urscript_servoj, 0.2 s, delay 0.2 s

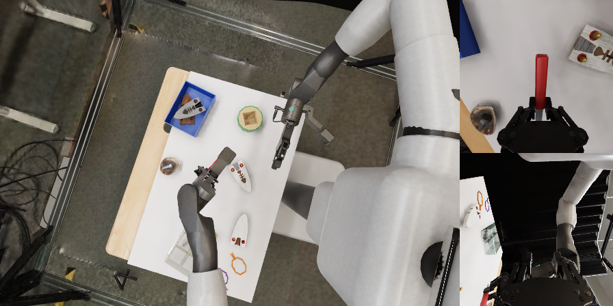R joints 60 74 -124 -106 -64 -18 -64, 196 -102 243, 10 99 11, 2 -12 99, 35. L joints -72 19 101 -82 -11 33 -52, 405 -21 86, 6 -22 -97, -89 44 -15, 16. Camera 325 -62 927, 2 -6 -100, -97 -25 -1
servoj([1.0403, 1.2921, -2.1566, -1.8546, -1.1125, -0.3072, -1.1253]) # right
rq_move(130) # right
servoj([-1.2618, 0.3384, 1.7609, -1.4380, -0.1917, 0.5695, -0.9072]) # left
rq_move(200) # left

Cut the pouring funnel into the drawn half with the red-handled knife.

rq_move(127) # right
servoj([-1.1308, 0.3361, 1.6132, -1.5079, -0.3092, 0.8811, -0.7378]) # left
rq_move(255) # left
